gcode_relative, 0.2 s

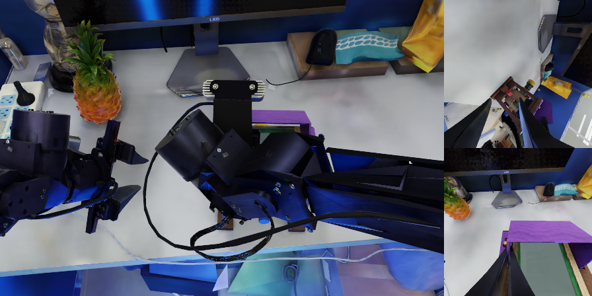R 390 -110 193, 81 -23 -55, -27 -96 0, 3. L 404 44 130, 41 -58 -70, 59 -42 69, 45. Camera 71 -12 607, 59 -15 -80, -25 -97 0

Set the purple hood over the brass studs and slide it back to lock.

T1 G91 G1 X0.0 Y0.1 Z0.6 A0.0 B0.0 C0.0 S0.0
T2 G91 G1 X0.0 Y0.0 Z0.0 A0.0 B0.0 C0.0 S45.2
